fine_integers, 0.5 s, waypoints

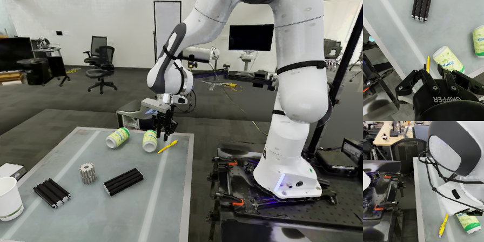R 456 -174 73, 12 21 -97, 85 -52 0, 42. Camera 287 593 573, 9 -88 -47, -99 -11 1
45603,-17403,7339,-26198,-14627,-3205,4205

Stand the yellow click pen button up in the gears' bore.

44164,-18833,5387,-26406,-14342,-3237,4190
